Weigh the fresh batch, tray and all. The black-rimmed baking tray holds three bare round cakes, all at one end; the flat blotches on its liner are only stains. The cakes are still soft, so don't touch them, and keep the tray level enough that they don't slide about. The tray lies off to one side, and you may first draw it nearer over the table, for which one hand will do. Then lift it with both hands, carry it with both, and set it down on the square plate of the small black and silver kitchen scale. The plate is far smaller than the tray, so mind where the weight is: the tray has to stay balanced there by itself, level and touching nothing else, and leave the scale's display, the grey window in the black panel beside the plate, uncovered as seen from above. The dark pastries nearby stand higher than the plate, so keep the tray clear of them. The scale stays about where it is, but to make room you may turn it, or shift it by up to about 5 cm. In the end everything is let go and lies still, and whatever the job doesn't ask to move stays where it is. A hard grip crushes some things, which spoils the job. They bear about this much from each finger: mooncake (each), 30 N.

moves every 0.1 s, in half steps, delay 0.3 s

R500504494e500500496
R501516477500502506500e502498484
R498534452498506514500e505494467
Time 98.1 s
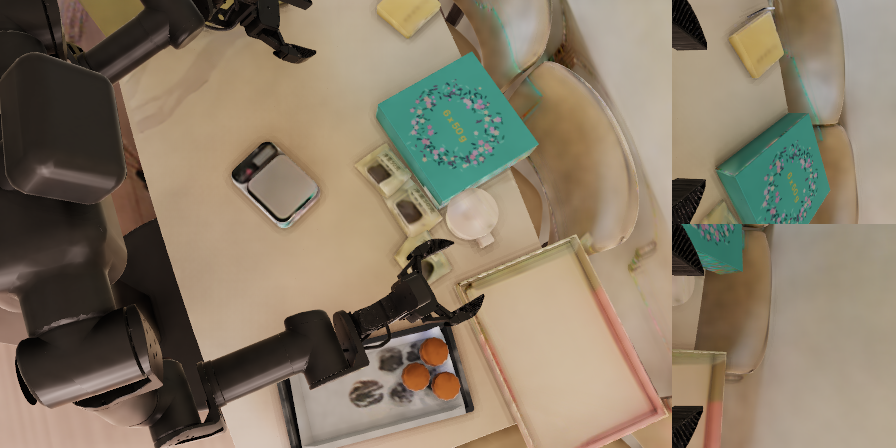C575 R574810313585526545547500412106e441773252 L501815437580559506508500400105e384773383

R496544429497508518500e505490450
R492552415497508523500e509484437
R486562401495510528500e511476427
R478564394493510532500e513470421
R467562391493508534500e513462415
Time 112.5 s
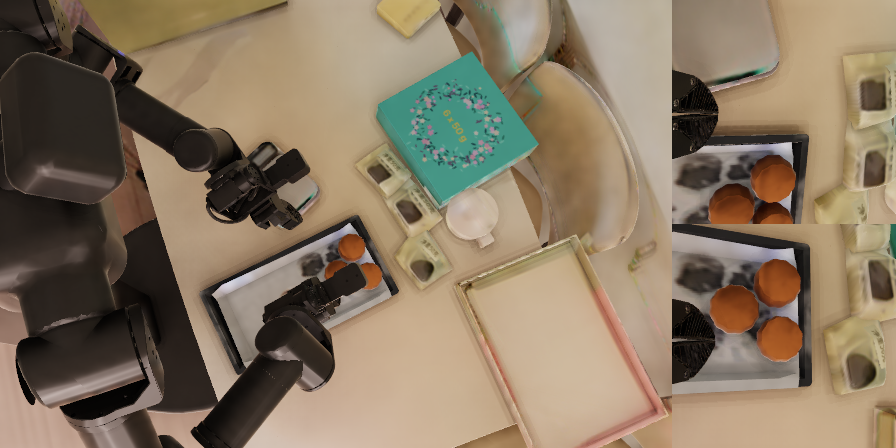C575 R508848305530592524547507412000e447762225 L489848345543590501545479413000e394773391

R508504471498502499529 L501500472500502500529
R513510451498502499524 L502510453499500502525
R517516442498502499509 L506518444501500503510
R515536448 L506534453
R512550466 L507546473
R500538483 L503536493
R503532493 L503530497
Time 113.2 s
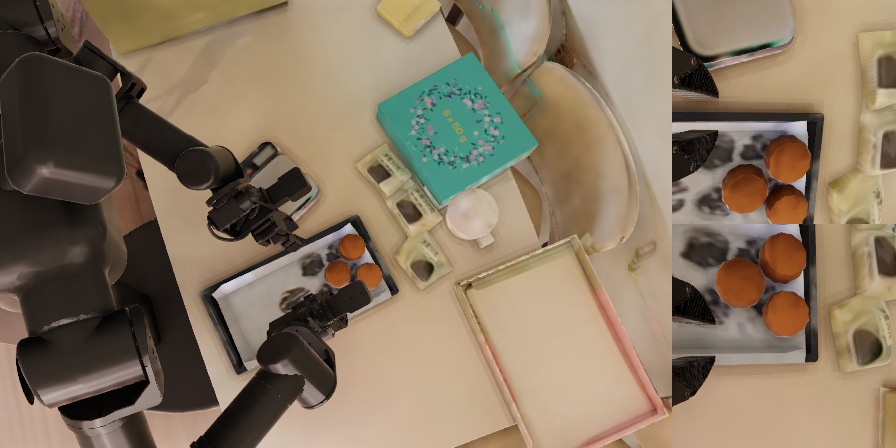C575 R511851295531592523546506411028e447760222 L490851334542591500544479413029e397774385

R504532500 L506532500e522498505
R501528498 L501526503e522498509
R500518500 L504516506
R504514502 L504514502
R502510501500502500471 L504510502502502501471
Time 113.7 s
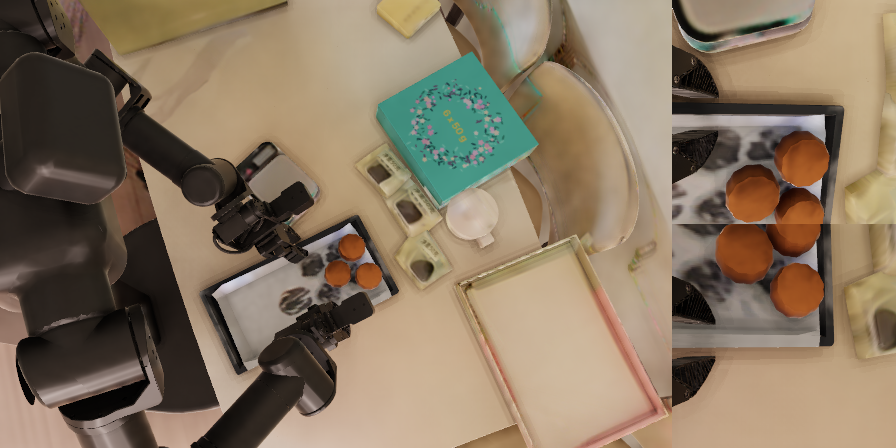C575 R512860293531593522546506411028e447761223 L490860333542591500545480413029e400774382

R501504498500502500471 L502502501502502501471
R501500498500500500481 L504498502500500500480
R503500497498500499492 L502498501500500500491
R502500494498500499492 L502498501500500500491
R504500495500500500492 L502498501500500500491
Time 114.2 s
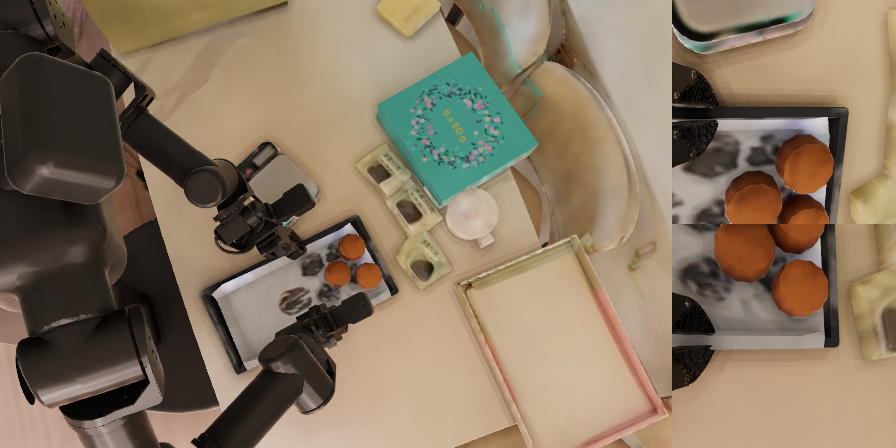C575 R512862294531592522545507411008e447761224 L491861333541591501544481412010e402774382

R503500497
R503500497
R503494497 L502494501
R503488497 L502488501
R503476497 L504474502
R505466498 L504466502
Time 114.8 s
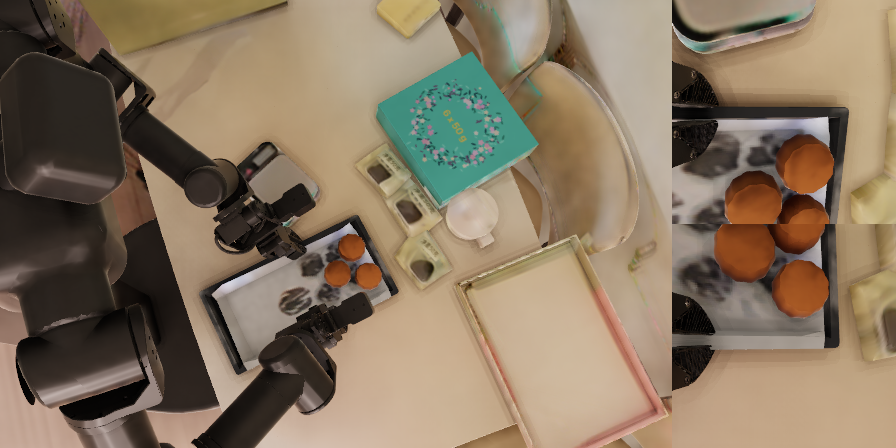C575 R511862294530593523545507411008e448761223 L490861333541591500544481412010e402774383

R507476499 L506476502e505496515
R505490498 L504492502e506498511
R503498497 L504498502
R505496498 L504498502
R505496498 L503498503
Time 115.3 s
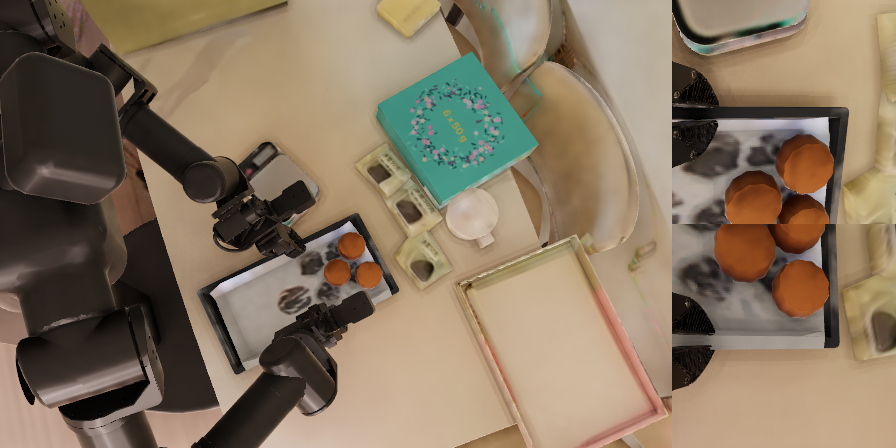C575 R511857293530593522545507411008e447760222 L490857333541591500544481412010e402774385

R505496498 L503498503
R504498500 L503498503
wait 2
R501488503 L501490507
R500478506 L500478511
R495468524 L493468527
R488462540 L485464541
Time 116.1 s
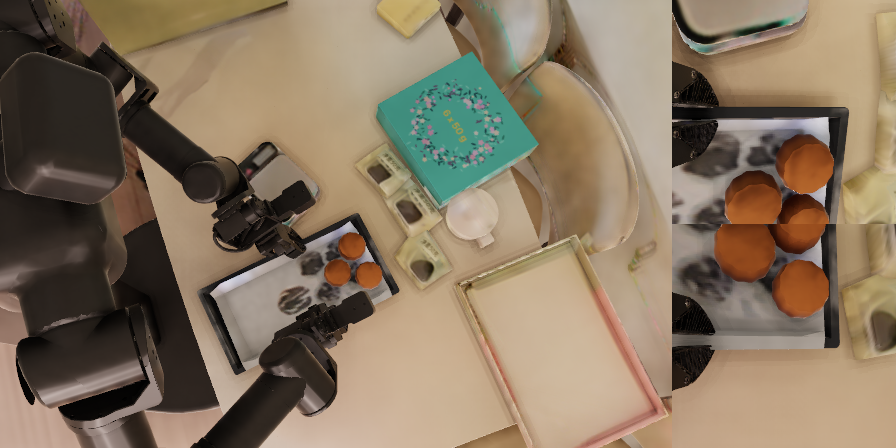C575 R511856294530593522545507411008e447761222 L490856333541591500544481412010e401773387

R483470558 L478472558500496500490
R480482565501498498492 L475482567
R478488564 L474490565
R478492564 L475494567
R478496569500496500492 L473498571502496501490
